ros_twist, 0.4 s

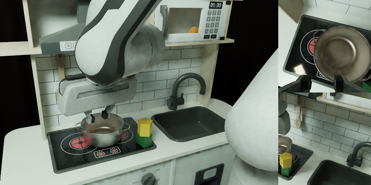R 324 207 105, 12 8 -99, 27 -96 -4, 31. Camera -196 347 397, 83 -40 -39, -42 -91 4

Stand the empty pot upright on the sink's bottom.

twist: {linear: {x: 0.025, y: 0.029, z: -0.031}, angular: {x: 0.00, y: 0.00, z: 0.04}}
gripper: {position: 0.031}
